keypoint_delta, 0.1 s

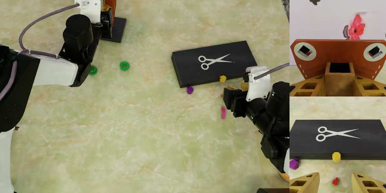R 276 618 318, -18 52 84, 98 0 21, 38. L -110 576 557, 17 8 98, 99 -1 -17, 26. Camera 707, 3 91 42, 100 -4 0

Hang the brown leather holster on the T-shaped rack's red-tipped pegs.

R500500500496500499504500501 L499506499475506505526505496
